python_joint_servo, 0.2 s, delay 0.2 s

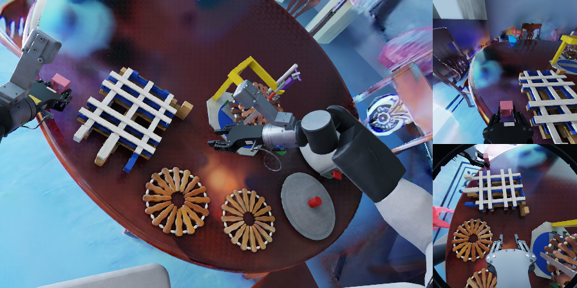R joints 34 65 -50 -105 45 47 23, 440 -200 109, 36 41 -84, 77 -64 1, 34. L joints -24 30 35 -72 -29 20 -18, 592 148 47, 69 -49 -53, -57 -82 0, 31. Camera 136 197 697, 38 -51 -77, -22 -86 46
right.servo_j([0.588, 1.129, -0.871, -1.839, 0.793, 0.818, 0.409])
right.gripper.move(0.034)
left.servo_j([-0.420, 0.522, 0.610, -1.248, -0.507, 0.344, -0.318])
left.gripper.move(0.031)

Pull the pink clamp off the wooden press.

right.servo_j([0.456, 1.337, -0.822, -1.933, 0.902, 0.671, 0.377])
left.servo_j([-0.426, 0.500, 0.625, -1.187, -0.493, 0.297, -0.329])
left.gripper.move(0.000)
